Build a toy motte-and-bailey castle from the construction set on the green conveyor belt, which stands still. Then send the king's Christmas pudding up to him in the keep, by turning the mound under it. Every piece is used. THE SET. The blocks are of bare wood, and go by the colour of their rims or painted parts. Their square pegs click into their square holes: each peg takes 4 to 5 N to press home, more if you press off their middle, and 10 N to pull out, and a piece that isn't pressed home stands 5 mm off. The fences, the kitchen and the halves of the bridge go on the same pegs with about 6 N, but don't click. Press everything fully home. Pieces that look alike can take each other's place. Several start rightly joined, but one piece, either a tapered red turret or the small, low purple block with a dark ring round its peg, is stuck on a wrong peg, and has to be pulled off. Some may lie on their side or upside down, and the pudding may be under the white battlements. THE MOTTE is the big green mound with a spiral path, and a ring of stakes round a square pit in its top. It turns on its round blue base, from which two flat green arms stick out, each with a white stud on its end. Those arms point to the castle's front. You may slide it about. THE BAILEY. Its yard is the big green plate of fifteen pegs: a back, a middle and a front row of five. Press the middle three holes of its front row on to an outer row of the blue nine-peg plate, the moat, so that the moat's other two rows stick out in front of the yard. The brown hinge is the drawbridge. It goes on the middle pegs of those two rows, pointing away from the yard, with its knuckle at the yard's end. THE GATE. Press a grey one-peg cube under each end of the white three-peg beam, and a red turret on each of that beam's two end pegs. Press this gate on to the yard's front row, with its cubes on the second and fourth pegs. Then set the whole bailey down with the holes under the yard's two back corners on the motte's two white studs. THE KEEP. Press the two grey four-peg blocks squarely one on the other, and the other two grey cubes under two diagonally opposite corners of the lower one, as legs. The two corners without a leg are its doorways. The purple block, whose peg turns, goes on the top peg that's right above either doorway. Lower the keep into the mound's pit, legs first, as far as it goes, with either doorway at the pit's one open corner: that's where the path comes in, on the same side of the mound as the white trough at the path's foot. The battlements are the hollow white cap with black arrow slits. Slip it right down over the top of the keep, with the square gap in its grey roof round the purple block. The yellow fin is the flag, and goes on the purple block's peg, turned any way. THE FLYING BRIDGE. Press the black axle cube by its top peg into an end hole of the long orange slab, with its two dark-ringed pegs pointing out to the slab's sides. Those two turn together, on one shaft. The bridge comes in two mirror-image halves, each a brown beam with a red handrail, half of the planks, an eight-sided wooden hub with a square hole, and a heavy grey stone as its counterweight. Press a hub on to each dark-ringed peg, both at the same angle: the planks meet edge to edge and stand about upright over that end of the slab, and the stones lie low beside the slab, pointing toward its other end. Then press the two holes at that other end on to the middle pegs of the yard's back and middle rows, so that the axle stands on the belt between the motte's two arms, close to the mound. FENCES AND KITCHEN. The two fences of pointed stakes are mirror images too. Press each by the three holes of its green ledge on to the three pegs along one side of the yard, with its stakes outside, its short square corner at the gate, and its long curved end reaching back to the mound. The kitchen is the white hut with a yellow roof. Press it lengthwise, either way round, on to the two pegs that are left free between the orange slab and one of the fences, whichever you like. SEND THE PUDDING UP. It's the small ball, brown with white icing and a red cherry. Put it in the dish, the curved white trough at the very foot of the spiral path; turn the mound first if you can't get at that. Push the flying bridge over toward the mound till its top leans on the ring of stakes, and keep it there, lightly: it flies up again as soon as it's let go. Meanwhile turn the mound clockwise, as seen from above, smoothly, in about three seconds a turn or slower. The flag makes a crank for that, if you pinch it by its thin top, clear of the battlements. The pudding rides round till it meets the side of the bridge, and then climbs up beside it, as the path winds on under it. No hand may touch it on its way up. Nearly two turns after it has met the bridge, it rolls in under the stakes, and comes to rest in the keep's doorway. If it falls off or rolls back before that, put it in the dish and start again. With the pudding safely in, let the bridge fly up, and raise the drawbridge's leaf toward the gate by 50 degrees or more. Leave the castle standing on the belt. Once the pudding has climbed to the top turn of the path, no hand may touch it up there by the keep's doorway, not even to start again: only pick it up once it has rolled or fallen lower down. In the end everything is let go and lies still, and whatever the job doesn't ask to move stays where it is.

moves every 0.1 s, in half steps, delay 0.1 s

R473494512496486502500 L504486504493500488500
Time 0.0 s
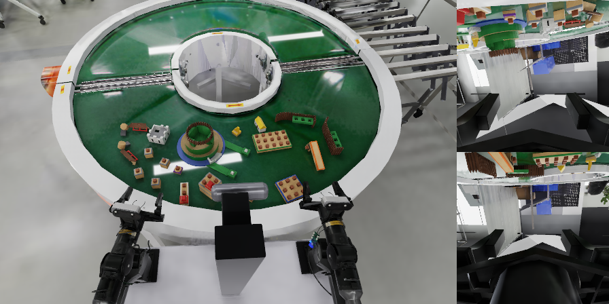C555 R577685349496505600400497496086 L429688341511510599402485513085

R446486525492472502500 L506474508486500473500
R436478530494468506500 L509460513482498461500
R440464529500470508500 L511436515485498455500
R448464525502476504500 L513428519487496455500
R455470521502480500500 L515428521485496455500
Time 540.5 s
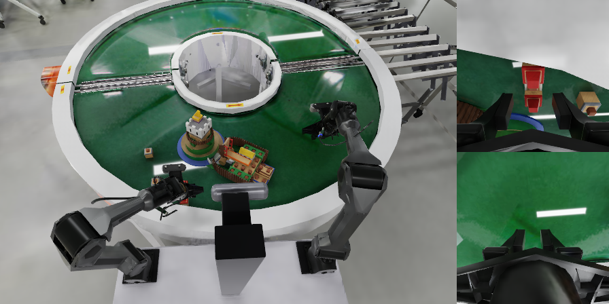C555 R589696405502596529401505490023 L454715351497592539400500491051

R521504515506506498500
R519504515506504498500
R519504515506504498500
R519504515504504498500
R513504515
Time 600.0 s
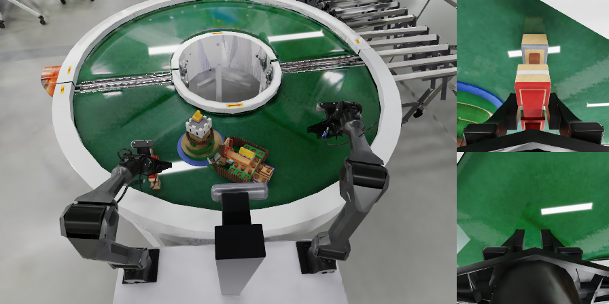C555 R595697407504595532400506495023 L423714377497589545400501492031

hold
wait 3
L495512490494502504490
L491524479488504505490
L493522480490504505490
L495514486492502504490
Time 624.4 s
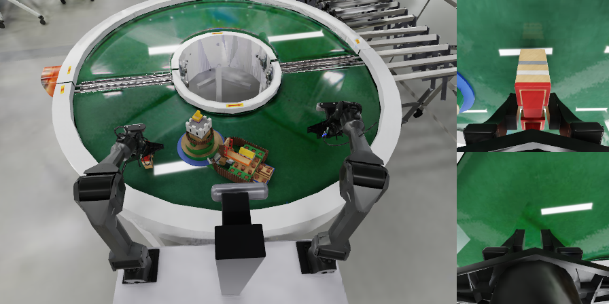C555 R595697407504595532400506495023 L411716396492590542401500483031

L500514492
L501514488
L501514486
L499512486
L496510492
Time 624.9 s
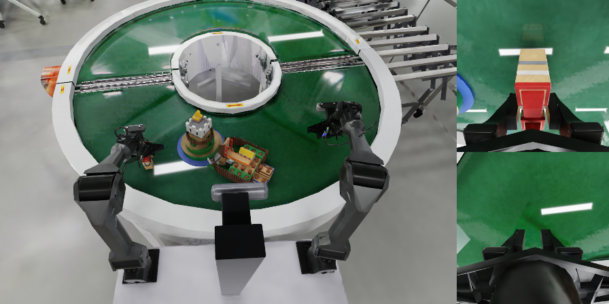C555 R595697407504595532400506495023 L412717396493591542402500482031

L492508494
L492508498
L492508502
L496508502
L500508502
L502508498
L504508494
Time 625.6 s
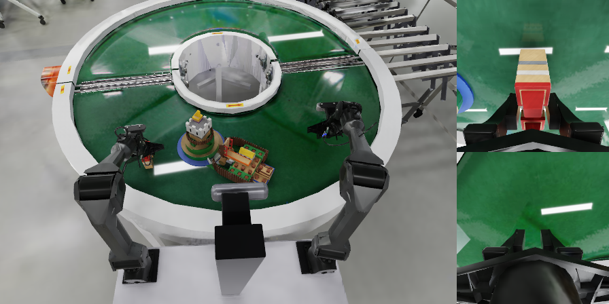C555 R595697407504595532400506495023 L411717397492590542402500483031

L503508490
L501508488
L500532472486500499490
L501554456474500499490
L502570438466498496490
L505586420456498495490
L506600402446498495490
L507612384438496494490
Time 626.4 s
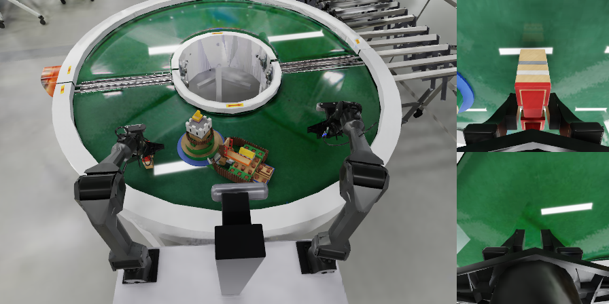C555 R595697407504595532400506495023 L412717397493590542402500482031

L507610386440496495490
L506608388442496495490
L506608388442496493490
L506608390442496493490
L505592410452498495490
L502576430464498496490
L501560448474498497490
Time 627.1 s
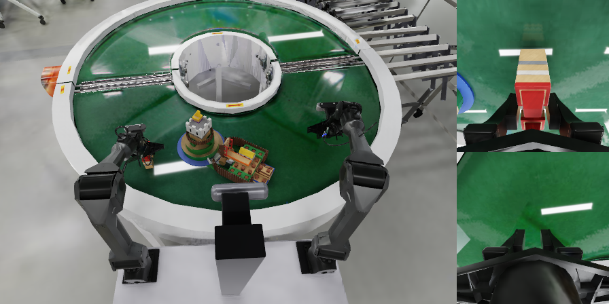C555 R595697407504595532400506495023 L412717397493591541402500482031

L500544466482500499490
L497526482492500500490
L496508496500500500490
L496512494
L496514492
L496514492
L496514492
L496514492
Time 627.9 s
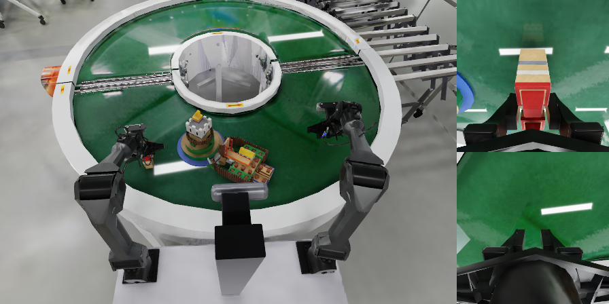C555 R595697407504595532400506495023 L412717397493590542402500482031

L496512492
L497512490
L497512490
L497512490
L497512490
L497512490
L496512492
L498512492
L498510492
